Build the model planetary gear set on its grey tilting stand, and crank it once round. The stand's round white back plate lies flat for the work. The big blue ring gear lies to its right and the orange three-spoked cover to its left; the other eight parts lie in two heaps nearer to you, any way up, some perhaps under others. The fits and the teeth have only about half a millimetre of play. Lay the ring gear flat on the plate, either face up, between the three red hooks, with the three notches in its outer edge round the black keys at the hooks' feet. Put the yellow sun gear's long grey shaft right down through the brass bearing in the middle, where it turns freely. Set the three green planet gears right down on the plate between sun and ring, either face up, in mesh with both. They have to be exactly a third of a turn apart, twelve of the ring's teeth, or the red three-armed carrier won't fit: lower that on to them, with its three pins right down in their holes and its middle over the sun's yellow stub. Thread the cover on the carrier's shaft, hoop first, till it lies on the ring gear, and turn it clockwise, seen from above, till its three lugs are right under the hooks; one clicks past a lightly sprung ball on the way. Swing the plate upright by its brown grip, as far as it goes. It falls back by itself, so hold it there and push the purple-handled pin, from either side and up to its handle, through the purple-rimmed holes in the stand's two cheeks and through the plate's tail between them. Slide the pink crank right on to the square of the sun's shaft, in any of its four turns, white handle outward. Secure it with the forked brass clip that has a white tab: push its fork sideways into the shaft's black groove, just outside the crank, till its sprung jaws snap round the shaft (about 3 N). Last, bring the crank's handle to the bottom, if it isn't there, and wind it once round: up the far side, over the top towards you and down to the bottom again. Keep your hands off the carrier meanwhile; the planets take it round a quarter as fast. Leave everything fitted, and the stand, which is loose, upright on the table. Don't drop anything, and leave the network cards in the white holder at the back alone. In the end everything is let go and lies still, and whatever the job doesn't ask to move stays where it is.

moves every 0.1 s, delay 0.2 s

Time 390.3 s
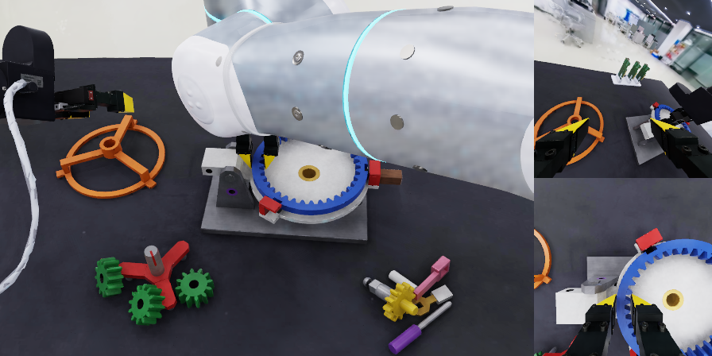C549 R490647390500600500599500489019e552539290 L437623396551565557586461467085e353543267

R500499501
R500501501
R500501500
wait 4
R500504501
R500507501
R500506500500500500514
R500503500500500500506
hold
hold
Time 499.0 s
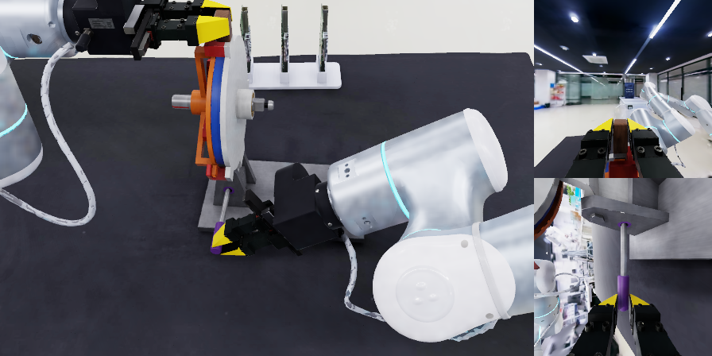C549 R475655358414551503551586494015e621574310 L483586391599497489489500401018e351595293

R501500499
R501501499
R500502499
R499502499
R499501499
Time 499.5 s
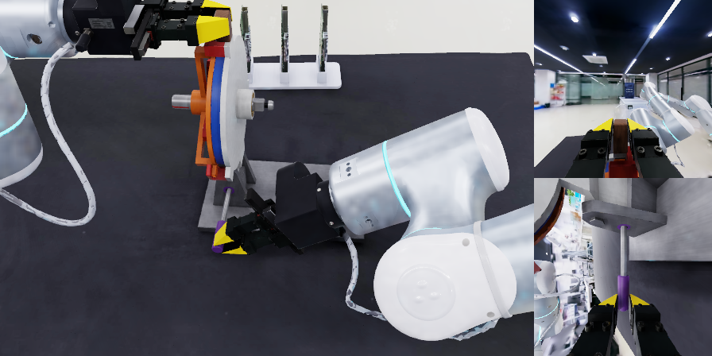C549 R475655359414551503551586494015e621574310 L483586391599497489489500401018e351595293

R498500500
R499500500
R500500501
R500501501
R500501502
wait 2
R499501498
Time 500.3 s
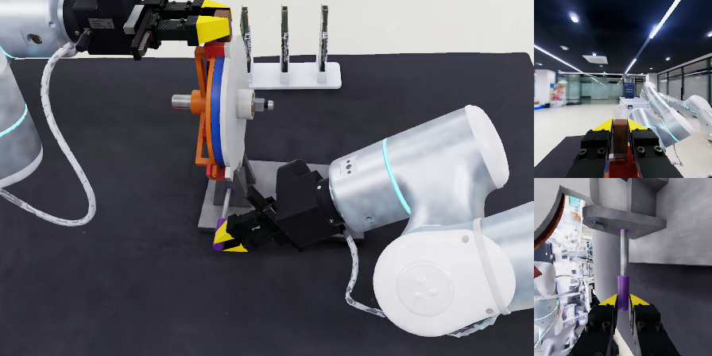C549 R475655360414551503551586494015e621574310 L483586391599497489489500401018e351595293

R499501498
R499501498
R499501498
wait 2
R500501502501501499509
R500501505502502498500
R501501508
R502500511
